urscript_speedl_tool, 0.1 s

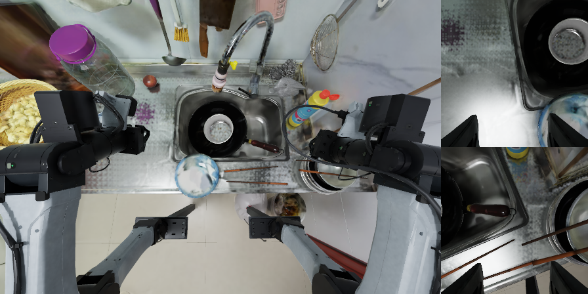R 287 429 115, 10 93 36, 94 3 -35, 48. L -230 431 155, 6 86 50, 99 0 -12, 51. Camera 704, 1 97 25, 100 -1 0

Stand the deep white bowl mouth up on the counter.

speedl(in_tool([-0.033, 0.089, 0.077, -0.59, 0.20, 1.41]), a=5) # right
rq_move(177) # right
speedl(in_tool([-0.035, 0.204, 0.223, -0.17, -0.17, 0.44]), a=5) # left
rq_move(146) # left
